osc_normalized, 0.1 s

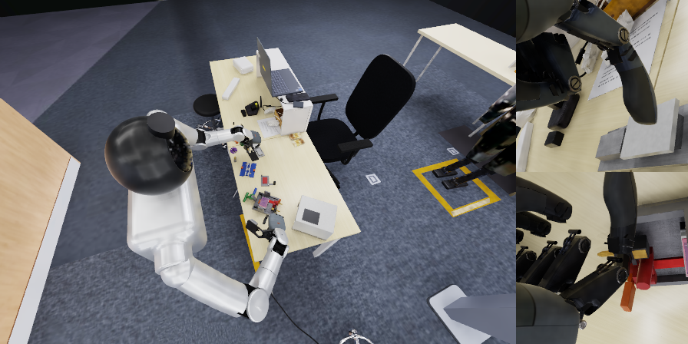R 322 -159 71, -31 13 -94, 39 92 0, 35, tips 22 90 50, 6 150 132, -22 87 78, -43 102 82, -63 120 75. L 430 361 84, -24 35 -91, -97 -9 23, 62, tips 20 -57 57, 17 -157 141, -18 -101 59, -38 -117 63, -56 -130 67. Camera 177 -462 1081, 19 52 -83, 94 -34 0

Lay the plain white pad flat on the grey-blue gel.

[0.000, 0.000, 0.000, 0.000, 0.000, 0.000, 0.22, 0.000, 0.000, 0.000, 0.000, 0.000, 0.000, 0.000, 0.000, 0.000, 0.000, 0.000, 0.000, 0.000, 0.000, 0.000, 0.004, 0.029, -0.008, 0.008, 0.011, 0.013, -0.36, 0.000, 0.000, 0.000, 0.000, 0.000, 0.000, 0.000, 0.000, 0.000, 0.000, 0.000, 0.000, 0.000, 0.000, 0.000]
